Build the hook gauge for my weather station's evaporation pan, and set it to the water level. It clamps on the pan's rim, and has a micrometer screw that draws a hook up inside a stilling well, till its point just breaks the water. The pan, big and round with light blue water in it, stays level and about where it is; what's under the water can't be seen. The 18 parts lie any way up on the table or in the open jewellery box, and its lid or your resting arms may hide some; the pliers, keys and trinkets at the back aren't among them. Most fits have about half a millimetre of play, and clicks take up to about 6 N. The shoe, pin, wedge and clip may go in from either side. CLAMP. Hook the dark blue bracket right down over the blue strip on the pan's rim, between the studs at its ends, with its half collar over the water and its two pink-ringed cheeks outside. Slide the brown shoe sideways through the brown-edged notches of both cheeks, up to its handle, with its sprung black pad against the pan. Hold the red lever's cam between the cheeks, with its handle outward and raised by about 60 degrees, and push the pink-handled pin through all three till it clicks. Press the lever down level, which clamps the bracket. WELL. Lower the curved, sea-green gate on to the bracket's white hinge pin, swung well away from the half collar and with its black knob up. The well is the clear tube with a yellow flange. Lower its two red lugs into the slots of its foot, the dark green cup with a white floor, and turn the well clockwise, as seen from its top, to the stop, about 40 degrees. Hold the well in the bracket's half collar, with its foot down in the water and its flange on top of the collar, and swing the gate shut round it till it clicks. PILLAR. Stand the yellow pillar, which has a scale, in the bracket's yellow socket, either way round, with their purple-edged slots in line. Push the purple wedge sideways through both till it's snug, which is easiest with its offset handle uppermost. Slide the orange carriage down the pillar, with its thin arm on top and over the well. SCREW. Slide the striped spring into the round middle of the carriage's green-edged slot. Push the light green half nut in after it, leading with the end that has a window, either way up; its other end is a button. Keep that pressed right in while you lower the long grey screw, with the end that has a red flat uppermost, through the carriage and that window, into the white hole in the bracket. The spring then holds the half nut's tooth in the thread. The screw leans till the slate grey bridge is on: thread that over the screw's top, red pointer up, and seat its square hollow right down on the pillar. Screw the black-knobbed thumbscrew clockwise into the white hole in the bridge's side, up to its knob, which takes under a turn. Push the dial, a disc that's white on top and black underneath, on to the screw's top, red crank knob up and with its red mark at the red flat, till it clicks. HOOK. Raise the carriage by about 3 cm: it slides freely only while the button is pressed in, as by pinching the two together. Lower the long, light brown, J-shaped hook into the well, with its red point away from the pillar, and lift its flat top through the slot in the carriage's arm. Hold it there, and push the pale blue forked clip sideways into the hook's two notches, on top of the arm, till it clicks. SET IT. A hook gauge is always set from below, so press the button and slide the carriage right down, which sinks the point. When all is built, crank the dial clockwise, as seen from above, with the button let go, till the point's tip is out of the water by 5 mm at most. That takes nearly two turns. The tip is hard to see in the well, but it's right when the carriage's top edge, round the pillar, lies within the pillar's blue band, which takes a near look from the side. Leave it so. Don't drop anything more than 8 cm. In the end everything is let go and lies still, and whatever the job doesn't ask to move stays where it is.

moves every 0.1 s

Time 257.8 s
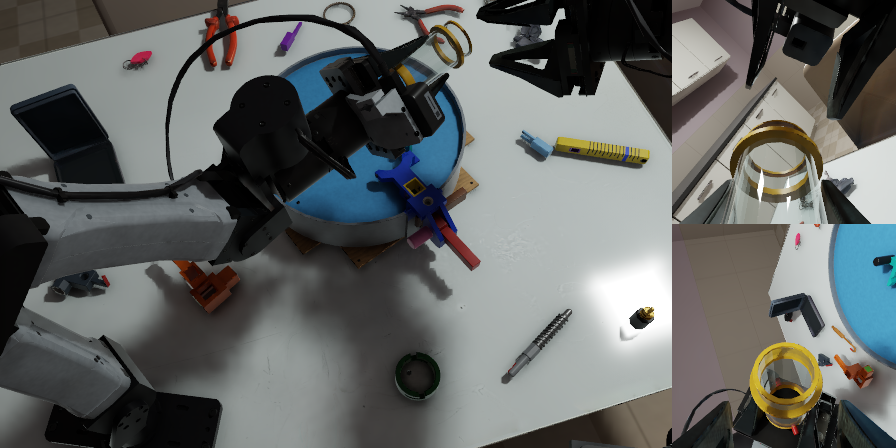C562 R528607360414537535531593479053 L516611359579489561549571450040

R490504503500500500507
R488507503
R490508504497502500500
R494509504496502500500
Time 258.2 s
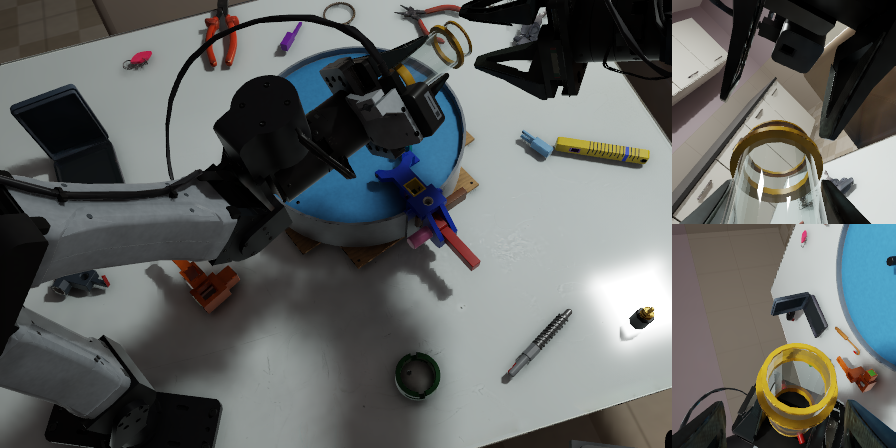C562 R524607360413536535531593482058 L516611359579489561549571450040

R496509505496502500500
R495510507496502500500
R493511507496502500500
R493513507495502500500
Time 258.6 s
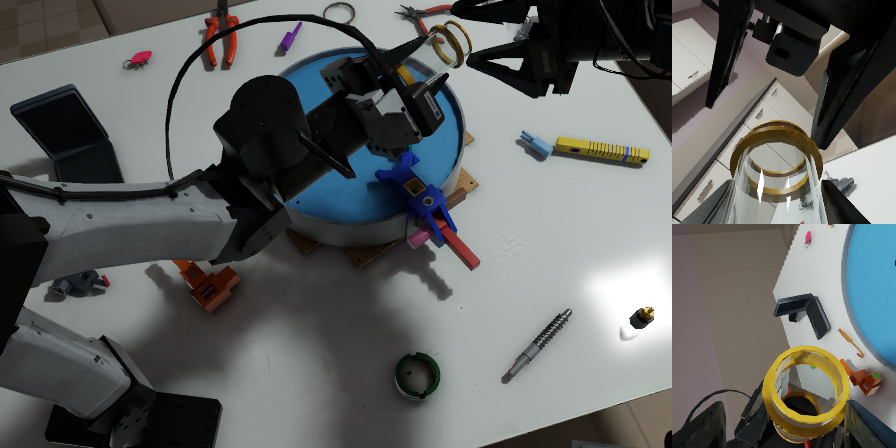C562 R522607361413535536531594483058 L516611359579489561549571450040

R495515507494502499500
R496514506494501499500
R497514506495501500500
R498513506495501500500
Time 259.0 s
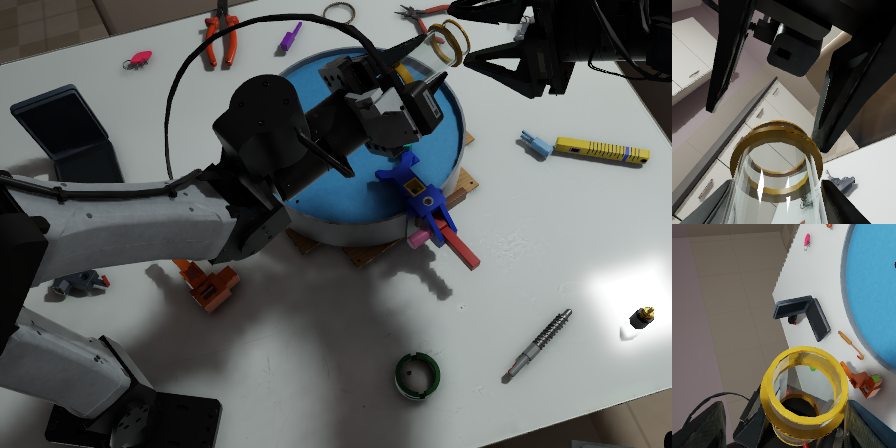C562 R522607361414535536531594483058 L516611359578489561549571450040

R498513506494501500500
R498513506494501500500
R498513506494501500500
R499511505496501500500
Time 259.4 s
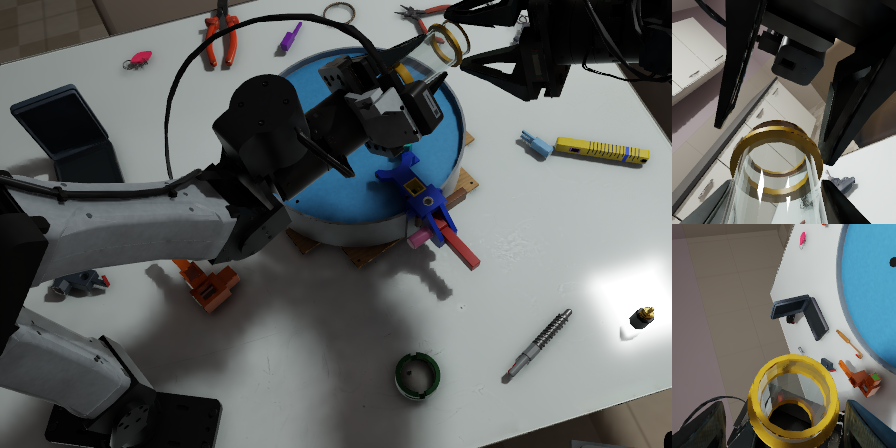C562 R521609362414536535531593480058 L516611359578489561549571450040

R500505503
R500502502
hold
hold
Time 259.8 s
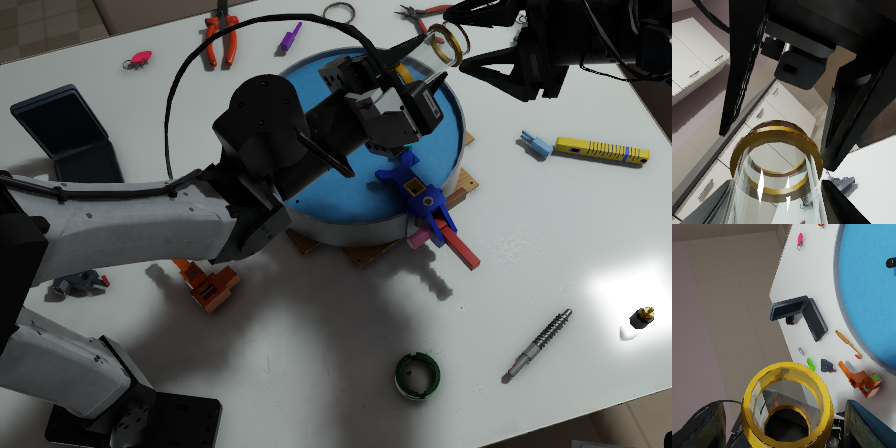C562 R521610362414537535531593478058 L516611359578489561549571450040

R500501500500500499468
R500500500500499499468
R500500500500499500485
R500499500500499500489
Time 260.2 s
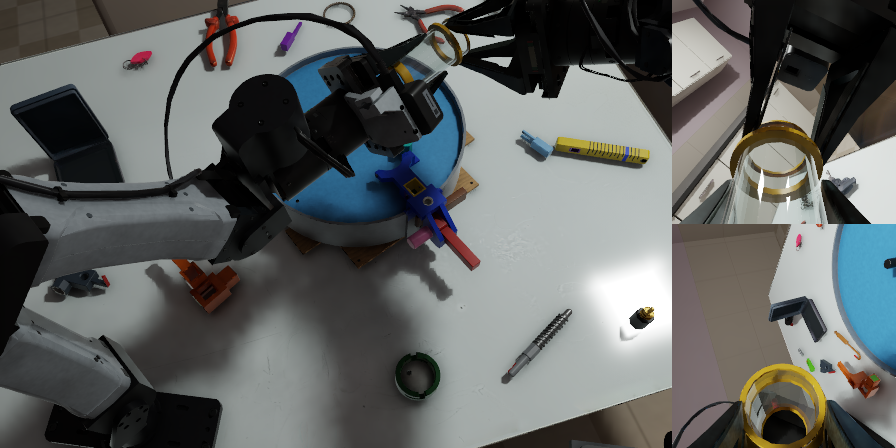C562 R521610363414537536531593478039 L516611359578489561549571450040

R500499500500499500489
R500499500500499500489
hold
hold
hold
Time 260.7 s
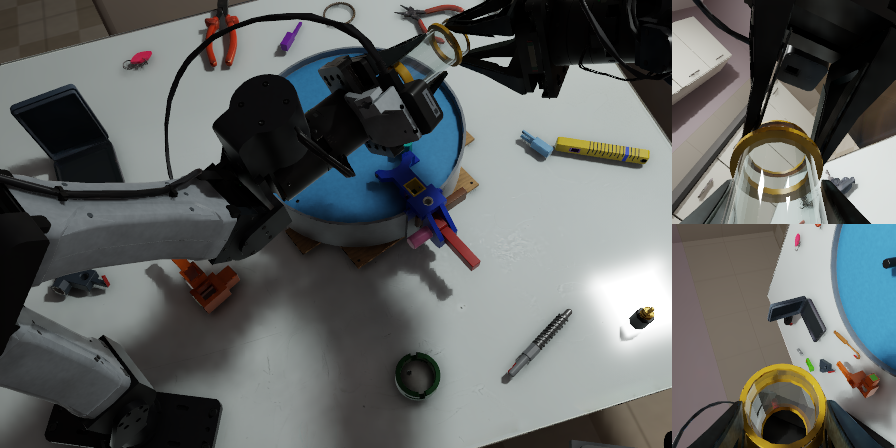C562 R521611363414537535531592477039 L516611360578489561549571450040

hold
hold
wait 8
L500500499500501501514
L500500500500501501509
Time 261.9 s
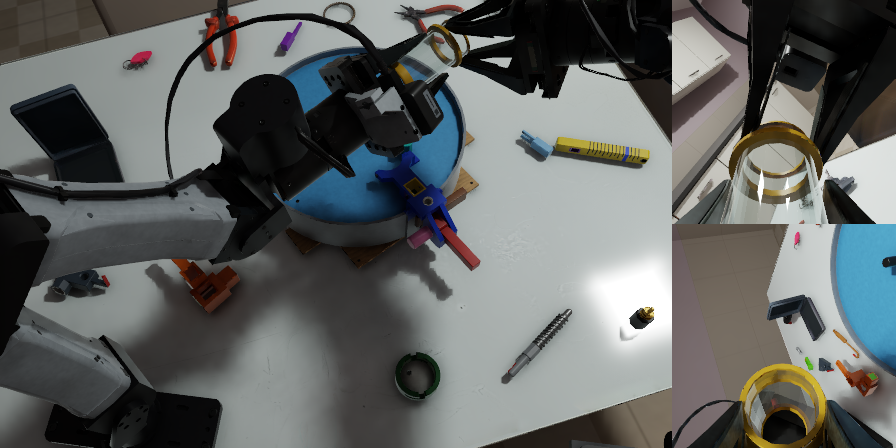C562 R521611362414537534531592478039 L516611359579490561548571449046

L500499499500500500505
R501498501 L499498500
R501498502 L498498501
R501498501 L497499502
R501499501 L497499502
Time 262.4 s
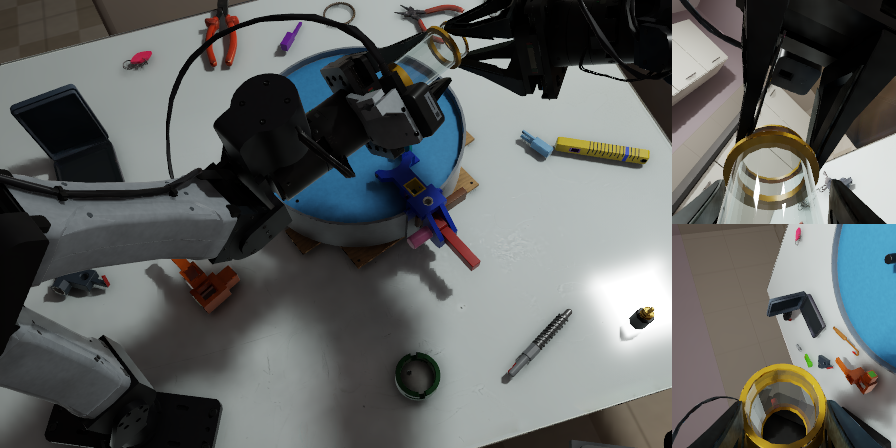C562 R521611362413537533531593479039 L516611359579490560548572449049

R501499502 L498499501
R501499502
R501499501
hold
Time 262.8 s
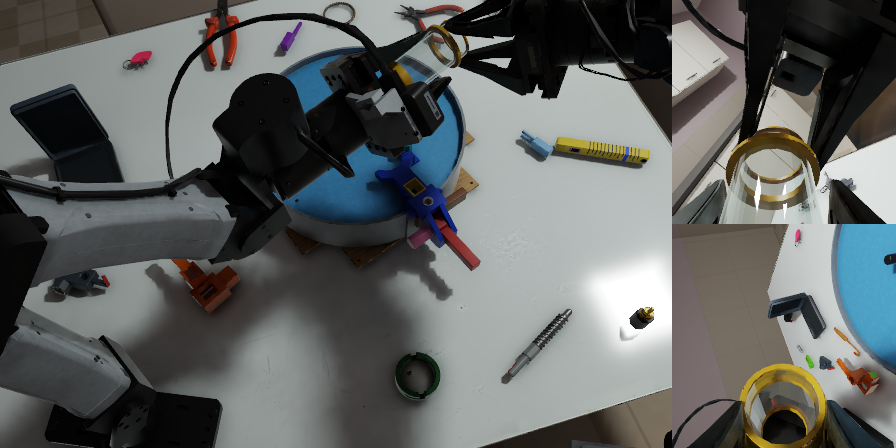C562 R521611362414537534531592478039 L516611359579489560548572449049

hold
hold
L493501497
L489502493
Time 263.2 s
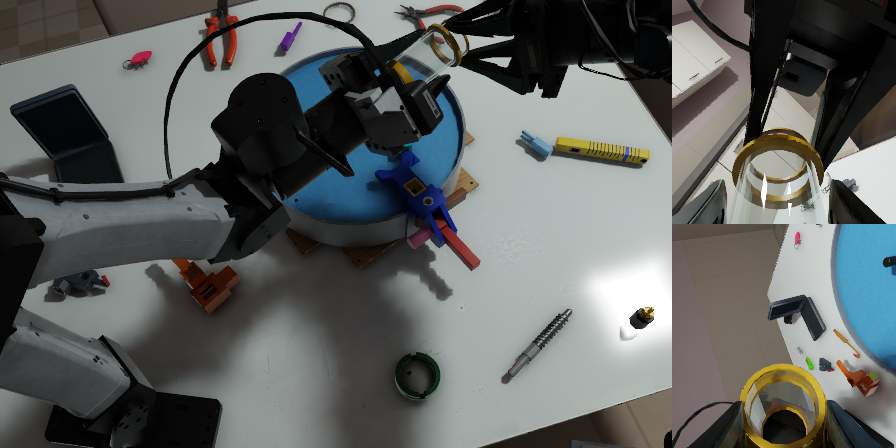C562 R521611363414537535531592477039 L516610359579489560549572450049

L486505490
L489511493
L490512495
L490513495
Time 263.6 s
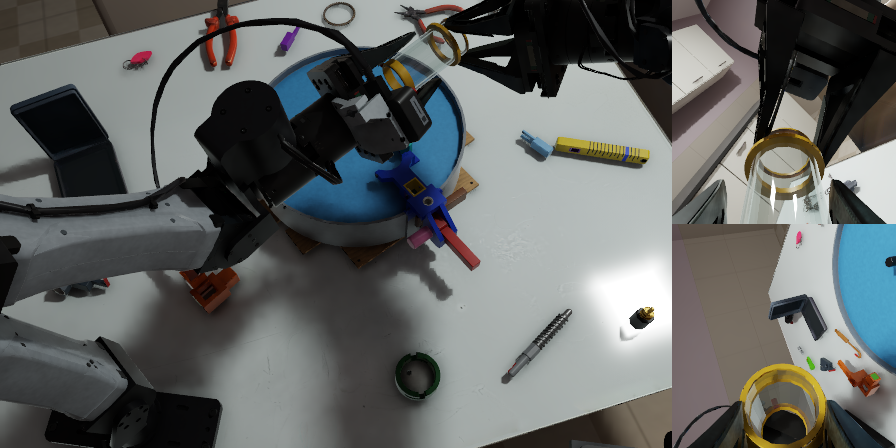C562 R521610363414537535531593478039 L513608356579487560549572451049

L489513495
L489513495
L488513496498500502500
L488513496498500502500
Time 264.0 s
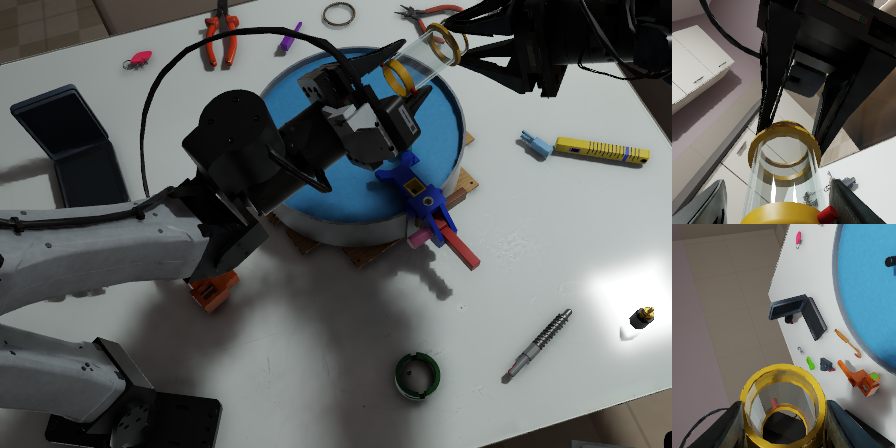C562 R521610363414537535531592478039 L511609354579487560549572451049

L491513498498500502500
L493512500498499502500
L495512501497499502500
L495513501497499502500
L495512501497499502500
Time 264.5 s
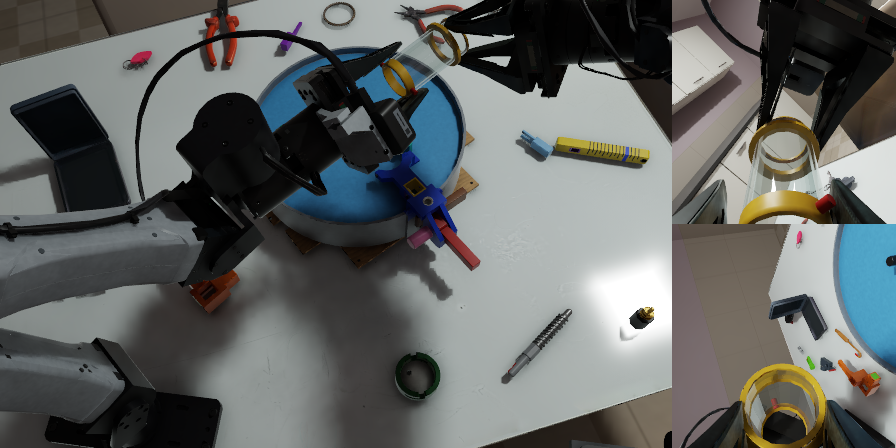C562 R521610362414537535531593478039 L510609354579487560549572451049

L495512501498499502500
L496511501
L498509501
L500505500
